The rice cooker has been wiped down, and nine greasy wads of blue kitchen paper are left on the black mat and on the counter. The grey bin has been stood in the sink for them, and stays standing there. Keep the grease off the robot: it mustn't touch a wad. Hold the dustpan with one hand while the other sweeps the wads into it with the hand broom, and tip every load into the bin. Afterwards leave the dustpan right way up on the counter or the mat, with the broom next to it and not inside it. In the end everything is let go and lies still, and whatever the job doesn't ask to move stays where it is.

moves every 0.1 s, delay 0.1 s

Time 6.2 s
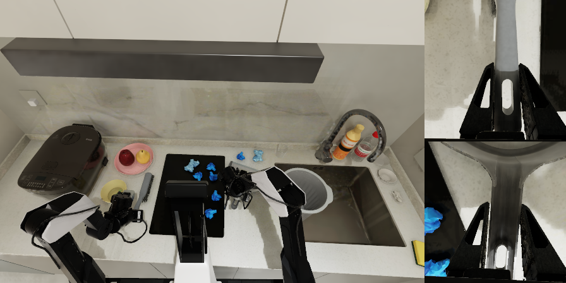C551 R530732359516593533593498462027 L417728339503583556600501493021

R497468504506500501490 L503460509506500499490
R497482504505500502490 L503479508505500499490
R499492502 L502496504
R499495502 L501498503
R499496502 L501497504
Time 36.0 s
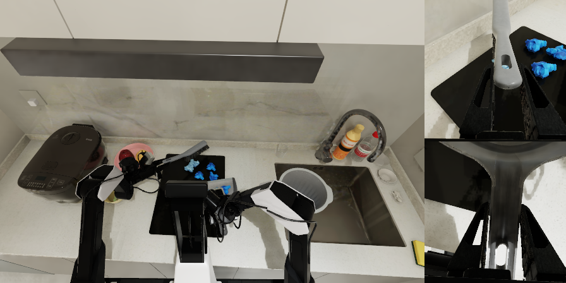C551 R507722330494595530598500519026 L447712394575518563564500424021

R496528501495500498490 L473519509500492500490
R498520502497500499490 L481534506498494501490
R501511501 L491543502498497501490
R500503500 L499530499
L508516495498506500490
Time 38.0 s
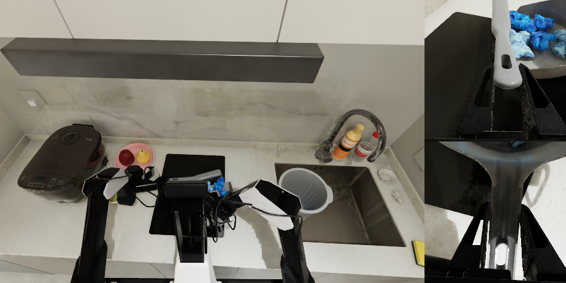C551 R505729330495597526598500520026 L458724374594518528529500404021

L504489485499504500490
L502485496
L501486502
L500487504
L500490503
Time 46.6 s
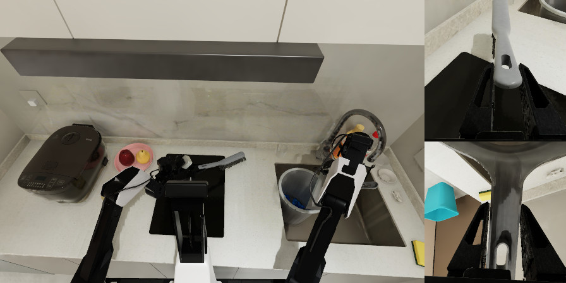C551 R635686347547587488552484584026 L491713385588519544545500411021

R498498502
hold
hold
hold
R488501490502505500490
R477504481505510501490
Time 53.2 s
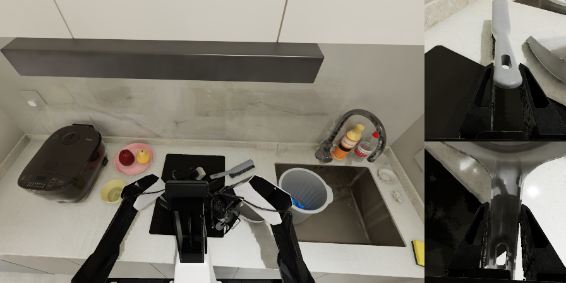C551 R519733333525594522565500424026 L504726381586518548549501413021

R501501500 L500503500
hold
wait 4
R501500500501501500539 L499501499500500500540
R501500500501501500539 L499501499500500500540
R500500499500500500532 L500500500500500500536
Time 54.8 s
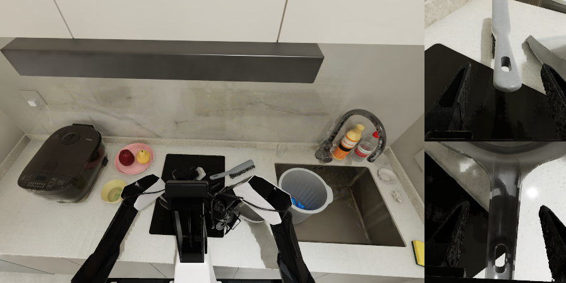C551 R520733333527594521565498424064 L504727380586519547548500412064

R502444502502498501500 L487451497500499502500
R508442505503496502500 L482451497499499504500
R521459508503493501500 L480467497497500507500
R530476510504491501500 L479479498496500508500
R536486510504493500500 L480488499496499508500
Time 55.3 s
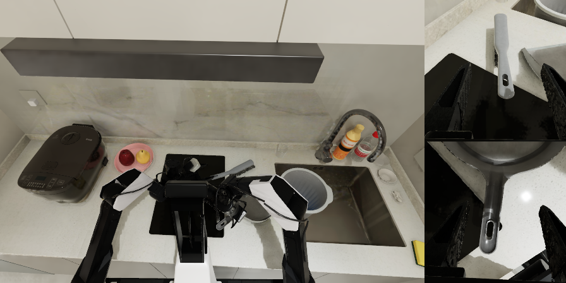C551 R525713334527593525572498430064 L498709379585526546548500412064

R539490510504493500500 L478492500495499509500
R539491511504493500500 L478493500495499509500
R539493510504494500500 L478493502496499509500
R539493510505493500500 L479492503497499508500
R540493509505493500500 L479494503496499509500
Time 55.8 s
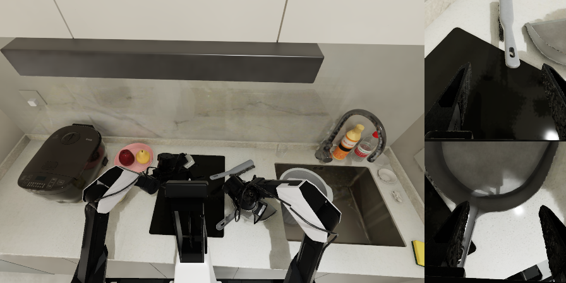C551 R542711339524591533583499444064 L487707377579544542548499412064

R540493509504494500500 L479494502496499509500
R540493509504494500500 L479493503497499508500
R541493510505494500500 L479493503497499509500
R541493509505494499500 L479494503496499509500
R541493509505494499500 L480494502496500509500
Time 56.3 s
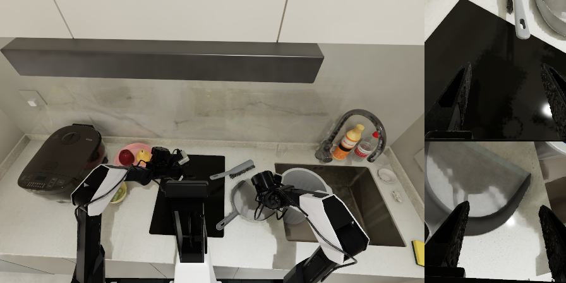C551 R559710344518590541591500459064 L478707377571559538548499412064

R541494509504494499500 L479494503497499509500
R539495508504495498500 L481495503497499508500
R528496505503498498500 L487495503498499505500
R523497503502499499500 L489496503499499504500
R519498504502497499500 L490497502499500504500
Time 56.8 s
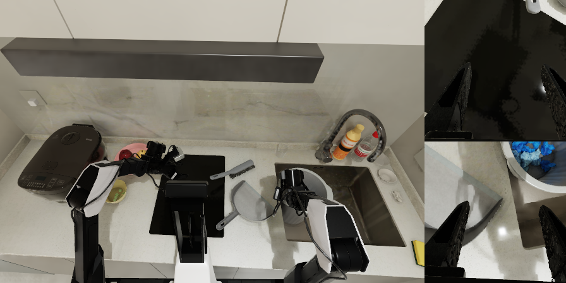C551 R574708348514587547595501470064 L470706377563570534548499412064

R520498504502497498500 L490496502499500504500
R516499503501497499500 L491496502499500504500
R514499502 L493497502500499503500
R511499502501499499500 L494497502500499502500
R509500502 L495497502500500502500
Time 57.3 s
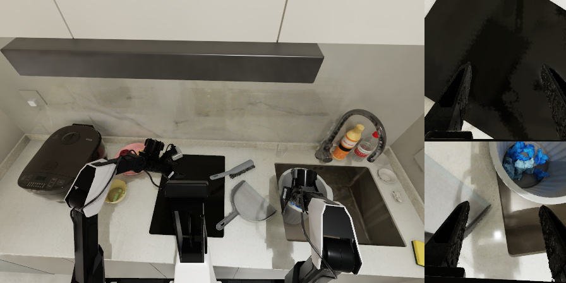C551 R581707349512586550597500476064 L466705376559574531548499412064

R508499503501498500500 L494497502500500502500
R509499503 L495498502500500502500
R509499503501498500500 L495499502500500503500
R505499502 L497498502
R503500501 L499498502
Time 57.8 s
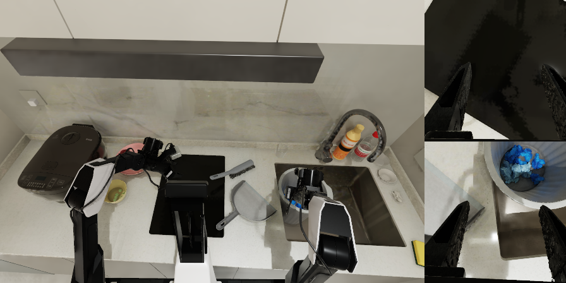C551 R584707350511585551598500479064 L464704376557577530548499412064

L499499502
L499499502
hold
hold
hold
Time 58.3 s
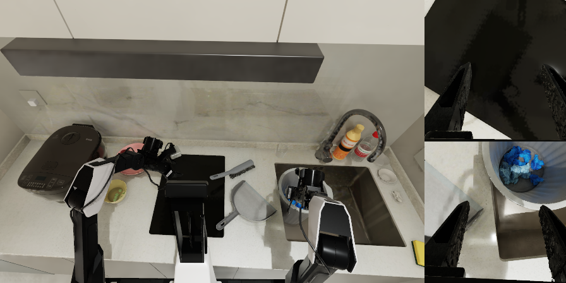C551 R585707350511585551598500479064 L464704377556577531548500412064

hold
hold
hold
hold
hold
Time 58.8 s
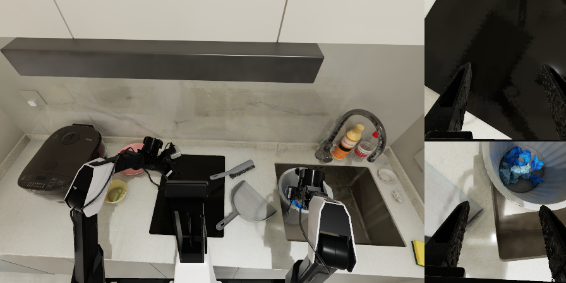C551 R585707350511585551598500479064 L463704377556577531548500412064

hold
hold
hold
hold
hold
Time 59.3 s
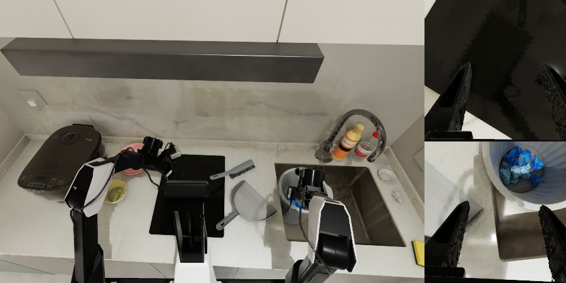C551 R585707350511585551598501479064 L463704377556577531548500412064

hold
hold
hold
hold
hold
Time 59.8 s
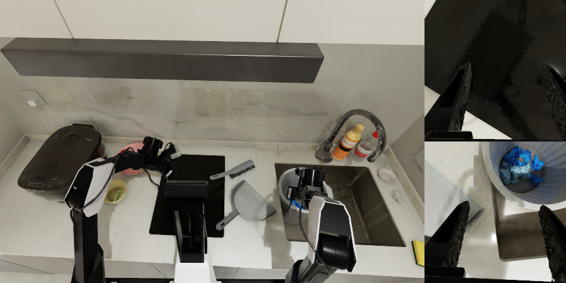C551 R585707350511585551598501479064 L463704377556577531548500412064

done
